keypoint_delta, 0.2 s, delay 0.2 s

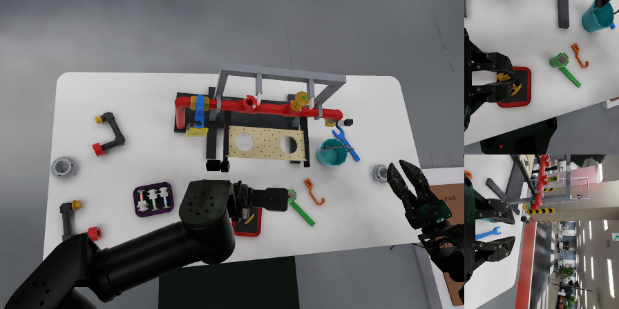R 555 662 166, -32 17 93, 95 0 32, 27. L 171 796 61, 39 92 -3, -7 0 -100, 11. Camera 850, 16 95 25, 99 -16 0

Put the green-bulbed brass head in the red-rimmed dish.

R425504544462463477464465496 L462455500530486491525485526
